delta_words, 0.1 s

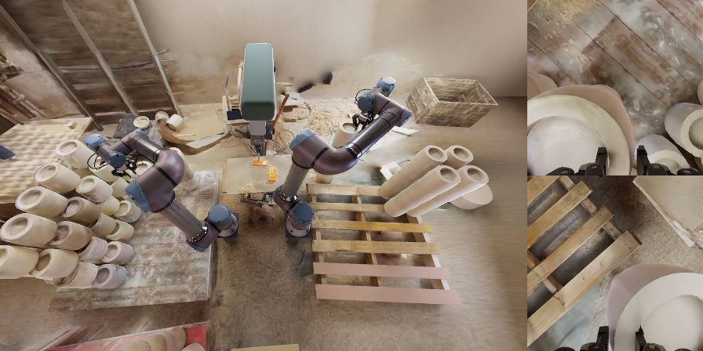R 571 839 818, -1 100 -1, -71 0 71, 24. L -808 1002 612, -1 100 1, -71 0 -71, 28. Camera 1403, 0 86 52, 100 0 0

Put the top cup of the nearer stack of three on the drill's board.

R left 10 up 16 near 5 tipaway 0 close 24 L right 1 up 2 tipaway 0 close 28
